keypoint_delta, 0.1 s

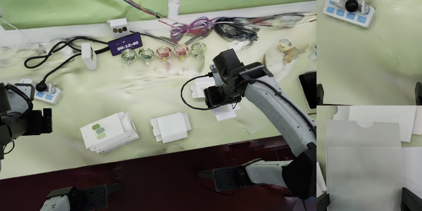R 215 692 251, -5 99 10, 98 3 20, 68. L -373 560 150, -25 87 42, 97 24 9, 94. Camera 809, 0 95 32, 100 0 0

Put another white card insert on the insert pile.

R483501487492495482469502521 L478499508507505493498507490
